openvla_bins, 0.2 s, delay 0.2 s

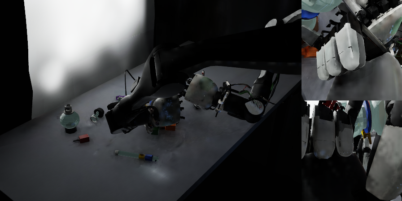R 130 -15 1333, -49 40 77, 80 56 22, 29, tips 43 101 69, 46 46 74, 27 74 5, 40 74 -9, 51 73 -27. L 18 38 1260, -5 50 87, 96 -20 17, 5, tips 36 -88 65, 34 -55 67, 12 -75 5, 24 -76 -10, 38 -77 -26. Camera 737, 0 -86 -51

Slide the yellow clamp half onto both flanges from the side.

128 128 128 128 128 128 91 128 128 128 128 128 128 128 128 128 128 128 128 128 128 128 130 129 129 128 128 128 0 128 128 128 128 128 128 128 128 128 128 128 128 128 128 128
